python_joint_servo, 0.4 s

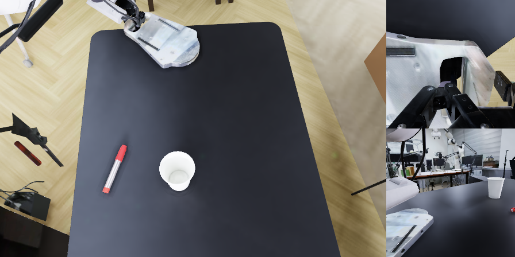R joints 52 71 1 -49 3 127 1, 480 656 14, 2 12 -99, -76 65 6, 52. Camera 649 -196 836, 3 45 -89, 100 -7 0
arm.servo_j([0.913, 1.241, 0.021, -0.863, 0.048, 2.216, 0.021])
arm.gripper.move(0.052)

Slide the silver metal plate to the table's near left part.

arm.servo_j([0.914, 1.244, 0.020, -0.856, 0.049, 2.214, 0.021])
arm.gripper.move(0.001)
